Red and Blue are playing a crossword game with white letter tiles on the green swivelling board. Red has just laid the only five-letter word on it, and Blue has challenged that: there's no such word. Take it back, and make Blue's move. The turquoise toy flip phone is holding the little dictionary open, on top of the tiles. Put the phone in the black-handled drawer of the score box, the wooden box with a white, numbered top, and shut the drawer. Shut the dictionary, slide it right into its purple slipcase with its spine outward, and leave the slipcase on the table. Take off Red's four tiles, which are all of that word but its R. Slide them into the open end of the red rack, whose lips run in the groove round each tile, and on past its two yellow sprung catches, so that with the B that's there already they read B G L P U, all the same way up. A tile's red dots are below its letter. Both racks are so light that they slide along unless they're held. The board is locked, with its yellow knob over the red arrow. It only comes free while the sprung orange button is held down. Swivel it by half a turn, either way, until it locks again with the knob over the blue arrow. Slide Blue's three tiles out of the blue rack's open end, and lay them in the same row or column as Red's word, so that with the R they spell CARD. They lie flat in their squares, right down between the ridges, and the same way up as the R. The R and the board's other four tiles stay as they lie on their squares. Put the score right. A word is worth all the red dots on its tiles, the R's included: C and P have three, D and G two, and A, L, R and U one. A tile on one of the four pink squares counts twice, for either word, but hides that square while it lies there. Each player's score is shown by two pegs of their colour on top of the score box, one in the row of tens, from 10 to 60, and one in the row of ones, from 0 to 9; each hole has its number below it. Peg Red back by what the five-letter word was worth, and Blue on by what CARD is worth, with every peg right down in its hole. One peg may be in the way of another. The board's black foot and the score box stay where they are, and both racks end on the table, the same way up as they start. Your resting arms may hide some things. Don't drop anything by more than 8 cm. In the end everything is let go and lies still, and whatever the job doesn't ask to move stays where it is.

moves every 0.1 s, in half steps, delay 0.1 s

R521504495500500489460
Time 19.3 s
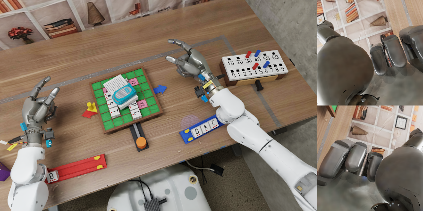C564 R508649372401492509494466406095e600636255 L415658344572490569443548566094e428635200

R540506492497500480460
R564508490496502471460
R570508486496500466479
R552506488498500473491
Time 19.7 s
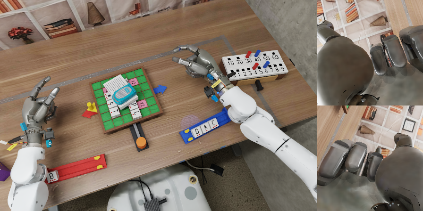C564 R517651371401507509489465407034e610631253 L415658344572490569443548566094e428635200

R552506488499500474500
R562512485497500469500
R554508493498502473500
R553504491498500473500
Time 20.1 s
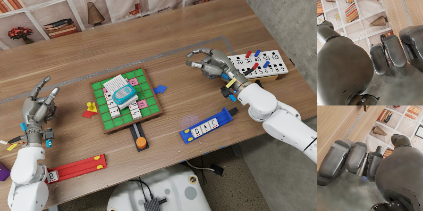C564 R528653369404527510481466408029e622621252 L415658344572490569443548566094e428635200

R561510487495500468500
R554506493498500473500
R551506490498500473500
R563514488495500468500
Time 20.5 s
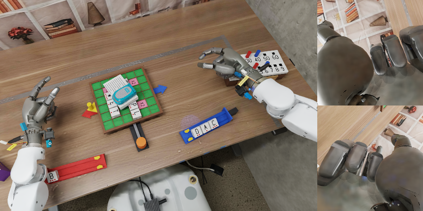C564 R538654367411545509475468409029e630610251 L415658344572490569443548566094e428635200

R550506492498500473500
R551506490498500473500
R563512488497500469500e519468479
R552506492499502474500e512488479
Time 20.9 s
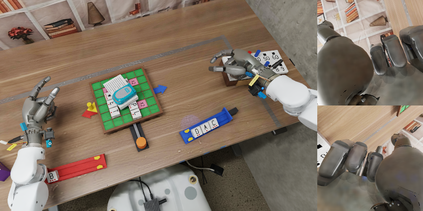C564 R549657365422562508469472409029e635600250 L415658344572490569443548566094e428635200

R552504492497502475500
R560506489495500468500
R550504494497500475500
R550504492499500476500e506494485
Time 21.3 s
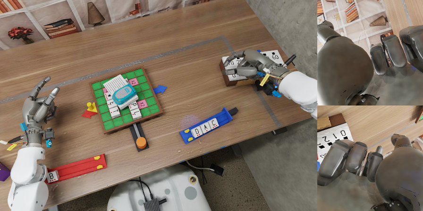C564 R561659364436576507463477410029e638596247 L415658344572490569443548566094e428635200

R563512488498500467500e506494485
R550504494497502475500
R546502492497502475500
R560508489497500469500
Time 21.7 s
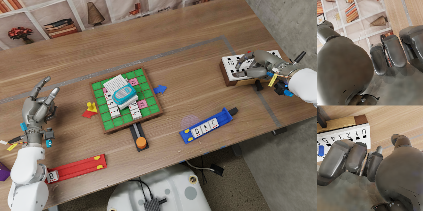C564 R571661362452587505458483411029e639593246 L415658344572490569443548566094e428635200

R547506490497500475500
R547508490497502475500e501496496
R558510488495500468500e503494499
R544508491496500477500
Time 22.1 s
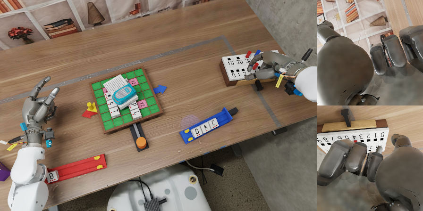C564 R583662360471596504455490411029e640590246 L415658344572490569443548566094e428635200

R544514491498500478500
R557522490496500471500
R545522490495502479500
R536528495497502486500e497508503
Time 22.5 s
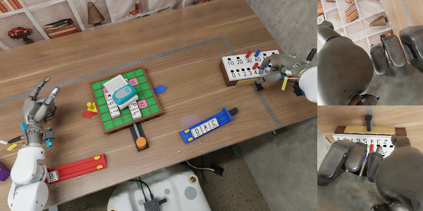C564 R593665359488599502453496412029e640588246 L415658344572490569443548566094e428635200

R536536501499500487500e497516503
R535542499496502488500
R520528497497500492500
R514520503
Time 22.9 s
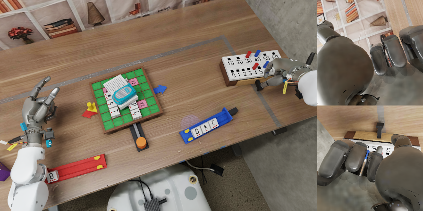C564 R599671359497600501453499412029e640589247 L415658344572490569443548566094e428635200

R510522506e496520500
R511524504499500497500e494526498
R507522503
R505516504
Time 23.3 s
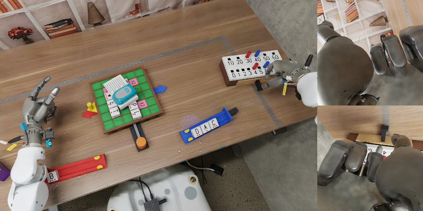C564 R602675360499600501453500412029e639591247 L415658344572490569443548566094e428635200

R507514505
R507514505499500497500
R507516505e494524498
R505510504e495530492
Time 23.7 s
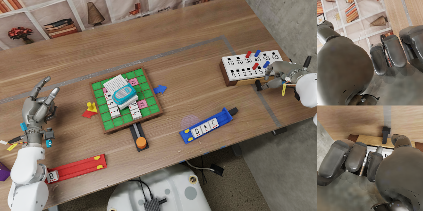C564 R603677361500600500453500412029e638593248 L415658344572490569443548566094e428635200

R499510497
R497502501
hold
hold
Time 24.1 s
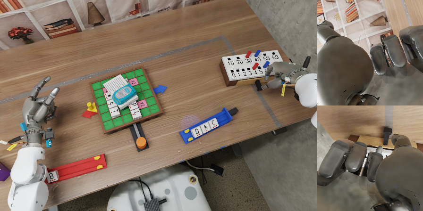C564 R604678361500600500453500412029e638596247 L415658344572490569443548566094e428635200

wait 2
R505512493
R511524489
R511534489
R508536495
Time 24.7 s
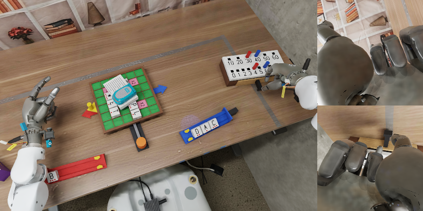C564 R605681360500600500453500412029e638597246 L415658344572490569443548566094e428635200

R502534501e491528496
R501532503e491532496
R497534501
R499532502
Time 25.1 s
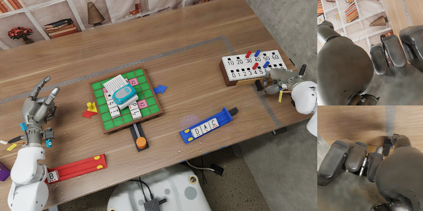C564 R605688360500600500453500412029e636601246 L415658344572490569443548566094e428635200

R498520510502500501486
R496510516502500501486
R497500514500500500488
R498498506500500500494
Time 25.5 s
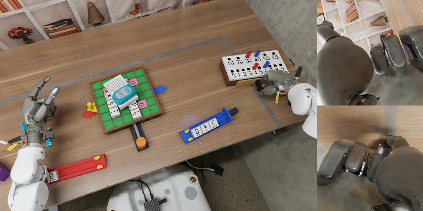C564 R605691362500600500453500412013e635603247 L415658344572490569443548566094e428635200

hold
hold
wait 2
R505498476
R508498452
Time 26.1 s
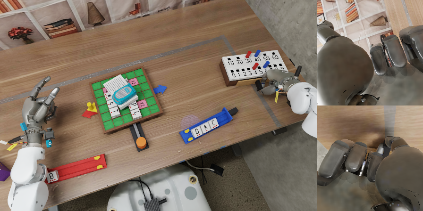C564 R605691361500600500453500412008e635603246 L415658344572490569443548566094e428635200

R512498436
R513498432
R511498438
R510498446
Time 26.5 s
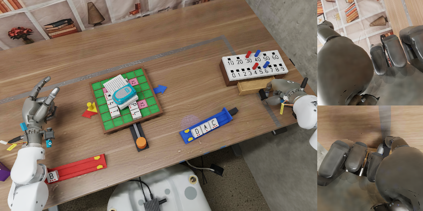C564 R607691350500600500453500412008e638602237 L415658344572490569443548566094e428635200

R509498456
R506498474
R505498481
R505498481
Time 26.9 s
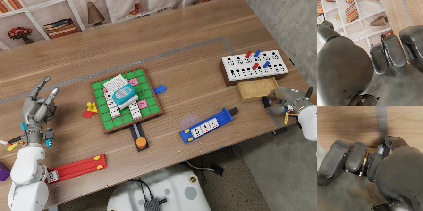C564 R608691343500600500453500412008e640600230 L415658344572490569443548566094e428635200

R505498481
R504498484
R503498486
R503498486
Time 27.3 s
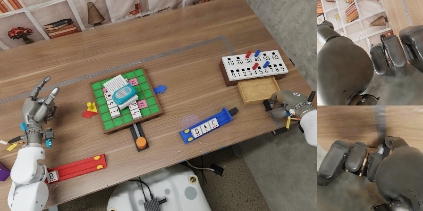C564 R609691339500600500453500412008e640600227 L415658344572490569443548566094e428635200

R504498484
R504498489
R502498494500500500524
R503498499500500500524
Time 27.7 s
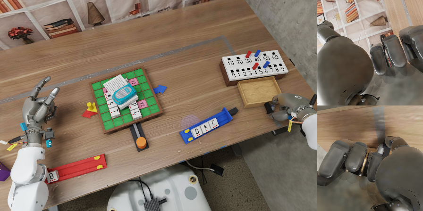C564 R609691337500600500453500412013e640599225 L415658344572490569443548566094e428635200

R500500500500500500512
hold
hold
hold
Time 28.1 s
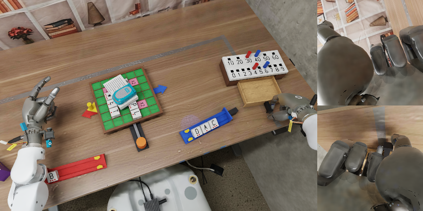C564 R609691337500600500453500412028e641598224 L415658344572490569443548566094e428635200

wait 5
R501466503500494500500
R504432506500488500500
R494394510503480499540
R484380509503476499540
R451388509503472499527
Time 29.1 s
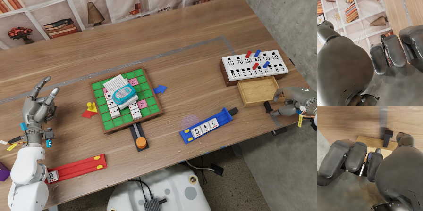C564 R607675337499600499464499407064e643592222 L415658344572490569443548566094e428635200

R429402511503470499510
R415438508503474499500
R420466507503480499500
R423486500500482500500
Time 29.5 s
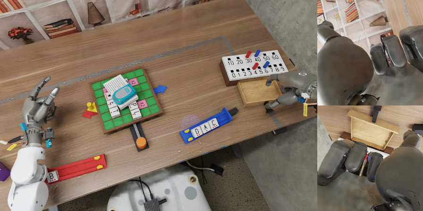C564 R595662339500600501479501402073e644587223 L415658344572490569443548566094e428635200

R442492499499486502500
R440496500499488502500
R431500501500488500500
R416500500500484500500
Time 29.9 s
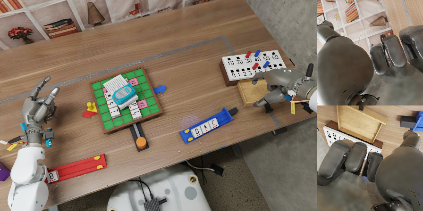C564 R583661339500600501487501401073e644587229 L415658344572490569443548566094e428635200

R439500498500488500500
R440500500500488500500
R433502502500486500500
R419500503500484500500
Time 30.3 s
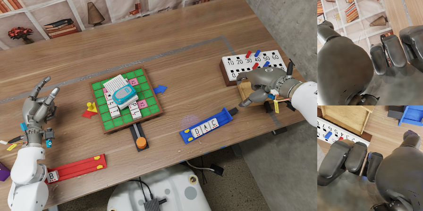C564 R571661339500600501496501400073e643587237 L415658344572490569443548566094e428635200

R442500501500488500500e487512538
R441500503500488500500e487512538
R430502503497486501500
R419498505500484500500
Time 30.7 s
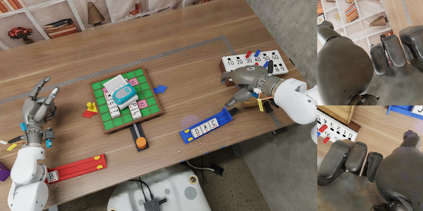C564 R558661340500600500505500400073e640587246 L415658344572490569443548566094e428635200

R444498506502490501500
R445500502500488500500e483500543
R437504503498486499500e476490557
R422500506500484500500
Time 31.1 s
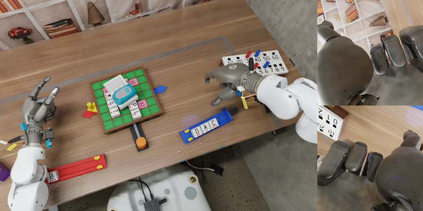C564 R545661340499600500513500401073e637585257 L415658344572490569443548566094e428635200

R445496509503488499500
R442498505501488498500e480530541
R431498505500486500500e474568535
R413496503499484502500
